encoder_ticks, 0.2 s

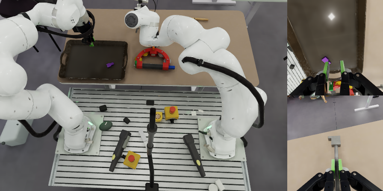R joints 52 43 -15 -82 -50 148 95, 684 80 65, 72 -8 -69, -16 -99 -6, 10. L joints -39 -26 29 -143 9 121 -100, 415 337 151, 0 -9 -100, 100 -6 0, 29. Camera -313 9 1073, 41 2 -91, 4 -100 -1
2641,2540,1883,1119,1477,3729,3130,10,1609,1748,2381,423,2152,3427,909,29

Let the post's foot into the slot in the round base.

2602,2504,1928,1133,1607,3623,3111,0,1609,1748,2381,423,2152,3427,909,29
